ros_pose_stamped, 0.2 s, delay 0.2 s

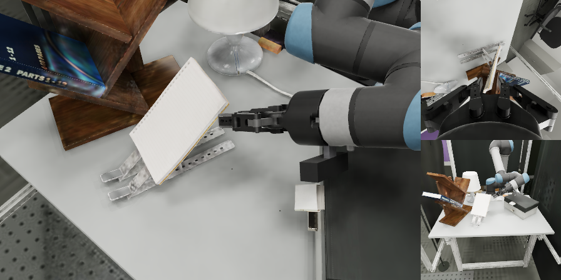R 504 2 173, 17 -87 -46, 83 -13 55, 40. Camera 839 263 675, -44 -43 -79, -63 77 -7
pose: {position: {x: 0.5037, y: 0.0017, z: 0.1730}, orientation: {x: 0.731, y: 0.444, z: -0.182, w: 0.485}}
gripper: {position: 0.0402}

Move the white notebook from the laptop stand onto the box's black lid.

pose: {position: {x: 0.4914, y: -0.0017, z: 0.1821}, orientation: {x: 0.762, y: 0.357, z: -0.127, w: 0.525}}
gripper: {position: 0.0403}
